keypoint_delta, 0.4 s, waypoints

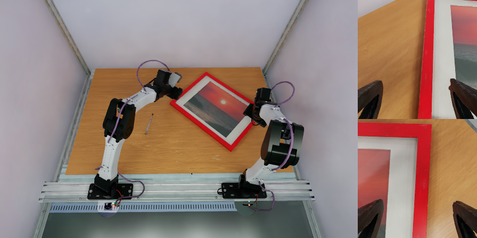R 416 878 536, 27 90 36, 76 3 -65, 76. L -11 861 712, 45 67 59, 80 -1 -60, 73. Camera 948, 1 86 51, 100 -1 0

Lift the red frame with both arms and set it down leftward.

R505515515519500496507492497 L514530515500507484518505491
